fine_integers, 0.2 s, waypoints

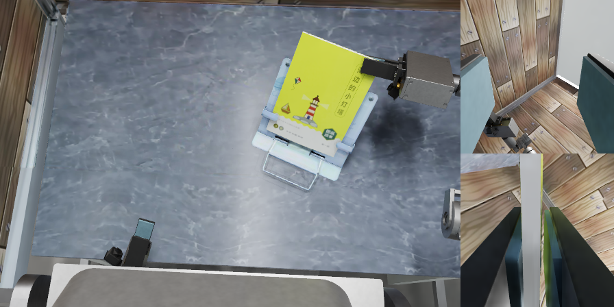R 522 -265 210, 28 95 -12, -76 30 58, 7. L 169 154 177, 71 -28 65, -68 -3 73, 46. Camera 62 -11 957, 33 2 -94, 5 -100 0
52165,-26492,20956,-6158,18107,13771,678,16922,15385,17655,8459,4148,13749,4563

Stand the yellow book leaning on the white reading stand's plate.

52037,-26435,20677,-6154,18104,13778,0,16928,15392,17673,8453,4152,13745,4552
